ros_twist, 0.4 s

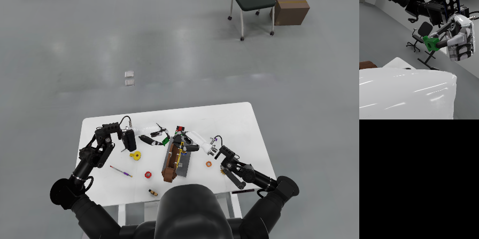R 382 4 354, -22 97 -10, 82 25 52, 32, tips -58 132 185, -66 181 196, -55 135 143, -77 133 138, -98 136 136. L 374 53 395, -46 -62 -63, 49 -77 40, 33, tips 25 133 192, 32 183 203, 30 137 150, 52 135 148, 72 138 148. Camera 2 -7 1229, 50 -1 -87, -6 -100 -2

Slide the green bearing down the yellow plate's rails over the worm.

right_twist: {linear: {x: 0.023, y: 0.015, z: -0.015}, angular: {x: 0.14, y: 0.74, z: 0.05}}
right_gripper: {position: 0.031}
right_thumb: {thumb_x: 0.000, thumb_y: 0.000, thumb_z: 0.000}
right_index: {index_x: 0.000, index_y: 0.000, index_z: 0.000}
right_middle: {middle_x: 0.000, middle_y: 0.000, middle_z: 0.000}
right_ring: {ring_x: 0.000, ring_y: 0.000, ring_z: 0.000}
right_little: {little_x: 0.000, little_y: 0.000, little_z: 0.000}
left_twist: {linear: {x: 0.017, y: 0.016, z: -0.050}, angular: {x: 0.66, y: -0.85, z: -0.11}}
left_gripper: {position: 0.000}
left_thumb: {thumb_x: 0.000, thumb_y: 0.000, thumb_z: 0.000}
left_index: {index_x: 0.000, index_y: 0.000, index_z: 0.000}
left_middle: {middle_x: 0.000, middle_y: 0.000, middle_z: 0.000}
left_ring: {ring_x: 0.000, ring_y: 0.000, ring_z: 0.000}
left_little: {little_x: 0.000, little_y: 0.000, little_z: 0.000}
